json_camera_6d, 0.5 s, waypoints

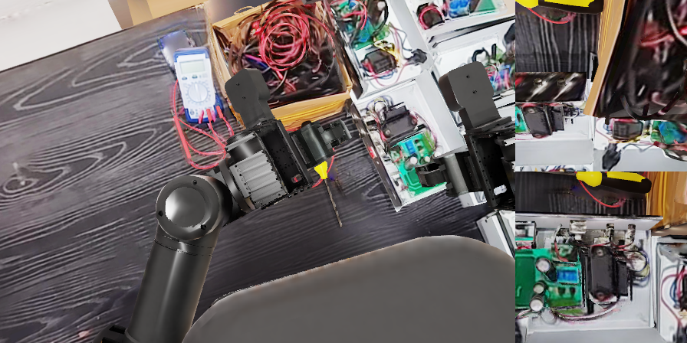R 274 -7 751, -10 0 100, 93 -35 9, 50. L 115 -51 783, 55 -22 80, 70 -40 -59, 49. Camera 939, 0 -24 -97
{"right": {"position": [0.274, -0.007, 0.751], "rotation": [-0.351, -0.936, -0.037, 0.931, -0.353, 0.090], "gripper": 0.050}, "left": {"position": [0.115, -0.051, 0.783], "rotation": [-0.458, -0.887, 0.067, 0.696, -0.404, -0.593], "gripper": 0.049}}

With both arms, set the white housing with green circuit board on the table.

{"right": {"position": [0.274, -0.007, 0.751], "rotation": [-0.350, -0.936, -0.038, 0.931, -0.352, 0.091], "gripper": 0.050}, "left": {"position": [0.136, -0.052, 0.783], "rotation": [-0.457, -0.885, 0.093, 0.686, -0.417, -0.597], "gripper": 0.048}}
